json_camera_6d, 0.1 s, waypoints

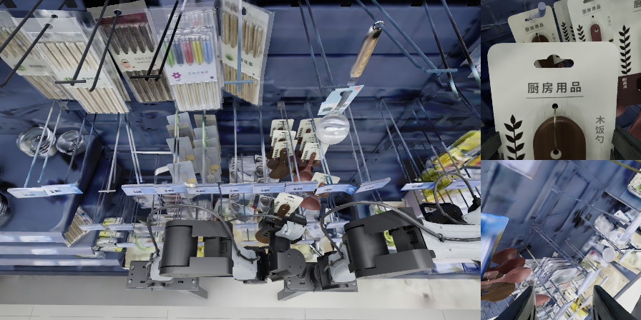R 485 136 707, 3 -26 97, 55 81 20, 40. L 126 139 796, 19 -82 54, 95 30 11, 70. Camera 1707, -1 -49 -87
{"right": {"position": [0.485, 0.136, 0.707], "rotation": [0.837, -0.523, -0.162, 0.547, 0.812, 0.202], "gripper": 0.040}, "left": {"position": [0.126, 0.139, 0.796], "rotation": [0.253, -0.489, -0.835, 0.948, 0.297, 0.113], "gripper": 0.070}}

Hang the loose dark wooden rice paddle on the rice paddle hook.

{"right": {"position": [0.506, 0.161, 0.752], "rotation": [0.875, -0.471, -0.110, 0.483, 0.847, 0.221], "gripper": 0.040}, "left": {"position": [0.137, 0.132, 0.799], "rotation": [0.149, -0.500, -0.853, 0.983, 0.171, 0.071], "gripper": 0.064}}
